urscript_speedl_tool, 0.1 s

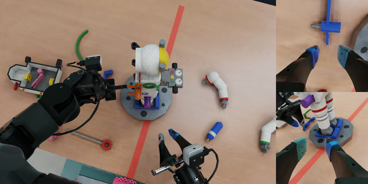R 77 807 144, -44 12 89, 88 28 39, 26. L -103 872 281, 12 98 17, 99 -14 8, 26. Camera 912, 0 95 31, 100 0 0

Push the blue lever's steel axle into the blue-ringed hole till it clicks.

speedl(in_tool([0.000, 0.000, 0.000, 0.00, 0.00, 0.00]), a=5) # right
rq_move(182) # right
speedl(in_tool([-0.004, -0.006, 0.073, 0.00, 0.00, 0.00]), a=5) # left
rq_move(190) # left
